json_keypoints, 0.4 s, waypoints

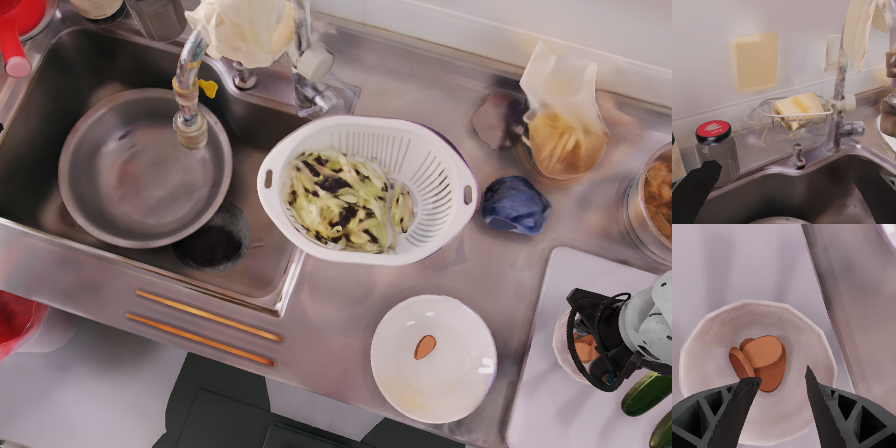R 353 -331 110, 0 1 -100, 37 93 0, 33. L 365 499 281, 83 -49 -26, -51 -86 -1, 82. Camera 173 -25 937, 27 9 -96, 31 -95 0
{"right": {"points": [353.1, -331.2, 230.1, 343.0, -355.0, 110.0, 362.6, -306.1, 110.2]}, "left": {"points": [265.0, 558.2, 312.0, 338.7, 455.3, 280.3, 390.8, 543.3, 280.9]}}

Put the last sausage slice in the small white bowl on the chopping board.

{"right": {"points": [342.9, -209.9, 213.2, 337.6, -231.4, 92.4, 357.0, -183.3, 94.2]}}
